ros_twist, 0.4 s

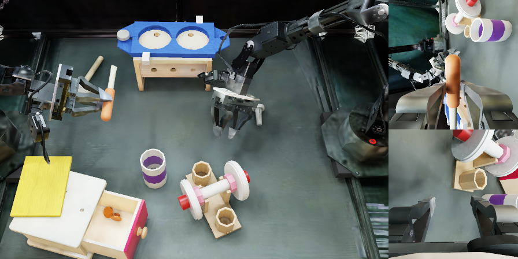R 1 -109 74, -61 33 -72, -38 67 64, 50. L 5 160 200, -1 -92 -38, 0 38 -92, 20. Camera -500 -11 857, 55 -3 -84, -2 -100 2

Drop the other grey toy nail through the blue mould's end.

right_twist: {linear: {x: 0.007, y: -0.033, z: -0.002}, angular: {x: -0.96, y: 0.37, z: -1.08}}
right_gripper: {position: 0.050}
left_twist: {linear: {x: 0.000, y: 0.001, z: -0.002}, angular: {x: 0.05, y: 1.71, z: 0.71}}
left_gripper: {position: 0.006}
